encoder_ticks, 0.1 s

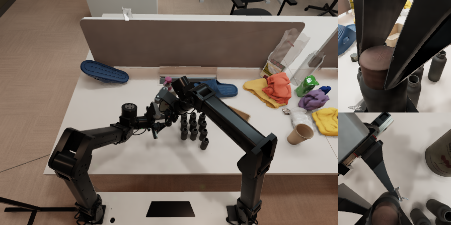R joints 37 110 110 -59 -10 -20, 367 8 192, 27 43 -86, 85 -52 0, 23. L joints -20 102 51 29 51 19, 366 14 141, 25 -94 -22, -96 -26 2, 31. Camera -85 21 863, 57 -2 -82, 0 -100 2
2467,3300,3296,1377,1931,1823,23,1821,3210,2632,2383,2627,2260,31

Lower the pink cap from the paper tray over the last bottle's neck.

2467,3299,3297,1376,1932,1823,39,1821,3210,2630,2388,2626,2259,0
